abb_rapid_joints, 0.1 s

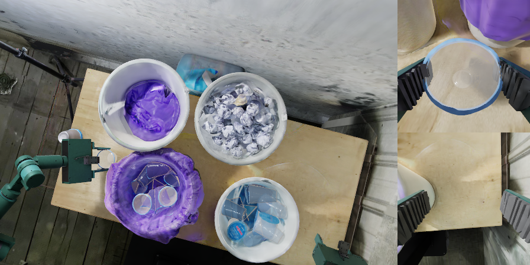R joints -76 61 116 -122 31 128 10, 446 -458 274, 28 0 -96, -4 -100 -1, 80. L joints 63 59 -70 -73 -67 67 54, 471 360 117, 19 -59 -78, -95 -32 0, 69. Camera 623 47 1384, 4 1 -100, 30 -96 0
T_ROB_R: MoveAbsJ [-75.8,60.8,116.0,-121.5,30.9,127.6,9.6], vmax, fine, tool0;
T_ROB_R: g_MoveTo 80.0;
T_ROB_L: MoveAbsJ [63.4,59.0,-69.7,-73.3,-67.3,66.9,54.1], vmax, fine, tool0;
T_ROB_L: g_MoveTo 69.1;

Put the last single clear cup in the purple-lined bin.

T_ROB_L: MoveAbsJ [63.4,57.4,-70.3,-75.7,-67.8,68.7,52.4], vmax, fine, tool0;
T_ROB_L: g_MoveTo 66.8;
